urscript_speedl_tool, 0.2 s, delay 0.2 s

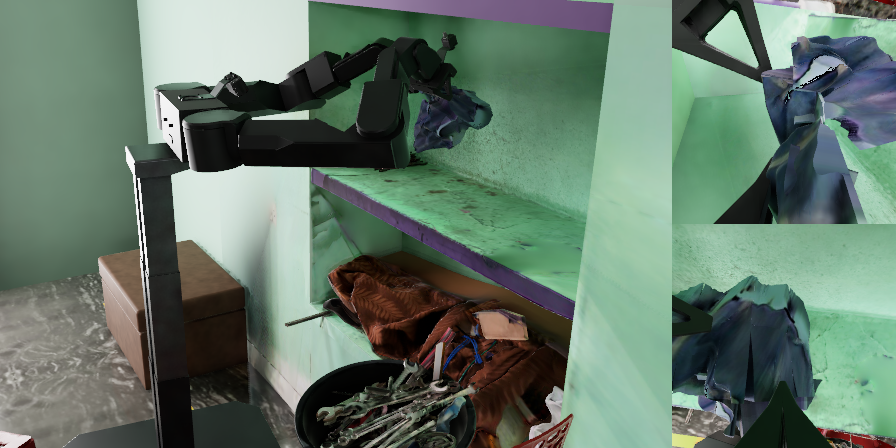R 266 314 1743, 59 67 45, 60 0 -80, 0. L 269 314 1836, 60 35 -72, -25 94 24, 12. Camera 626, 0 34 94, 100 0 0

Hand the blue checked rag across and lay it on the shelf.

speedl(in_tool([0.000, 0.000, 0.000, 0.00, 0.00, 0.00]), a=5) # right
rq_move(255) # right
speedl(in_tool([0.001, -0.001, 0.002, 0.00, 0.00, 0.00]), a=5) # left
rq_move(255) # left
